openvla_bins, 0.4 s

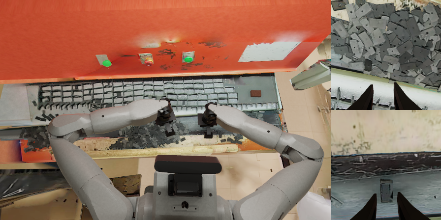R 225 85 1317, 1 40 92, -100 -2 1, 26. L -4 65 1241, 0 37 93, -95 28 -11, 25. Camera 1351, 0 -38 -93

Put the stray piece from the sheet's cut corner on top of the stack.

159 118 87 129 128 129 74 128 128 128 128 128 128 74
